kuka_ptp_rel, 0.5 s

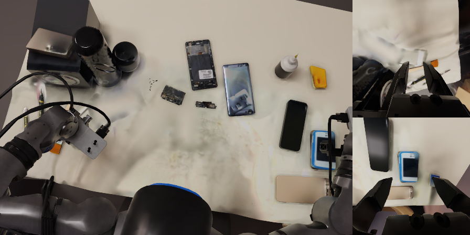R joints -63 -64 40 42 20 69 58, 283 -354 90, 13 2 -99, 17 -99 0, 81. L joints -72 111 -87 -24 -1 -5 -56, 176 267 83, 0 -1 -100, -90 43 0, 29. Camera 102 9 965, 18 4 -98, 23 -97 0

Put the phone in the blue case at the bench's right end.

R: PTP_REL {A1 -0.40, A2 -0.12, A3 0.79, A4 0.37, A5 0.73, A6 -0.25, A7 -0.16}
R: GRIP(81.8)
